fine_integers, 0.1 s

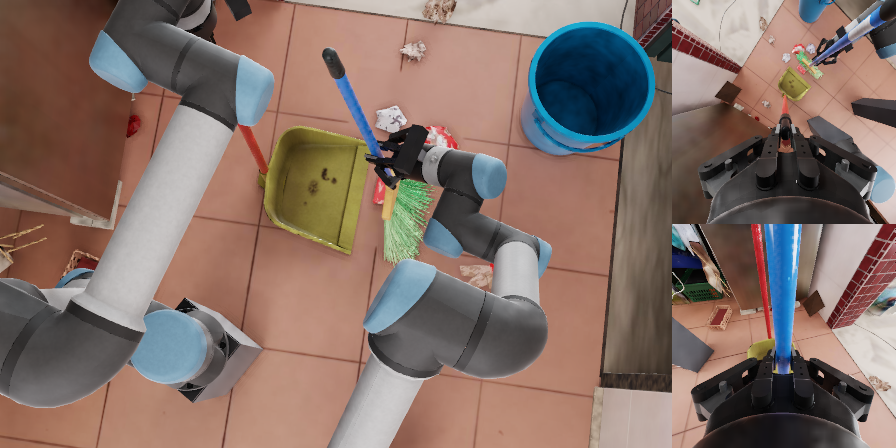R 534 223 -667, -17 74 -65, 97 25 3, 20. L 398 478 -247, 0 -4 -100, -37 -93 3, 14. Camera 148 15 987, 13 11 -99, 63 -78 0
53445,22255,-66720,-14468,-18966,-6991,1987,39848,47803,-24705,30481,-5920,178,1381

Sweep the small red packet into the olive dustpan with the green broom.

52624,23666,-66730,-14433,-18884,-6929,0,39848,47803,-24705,30481,-5920,178,7
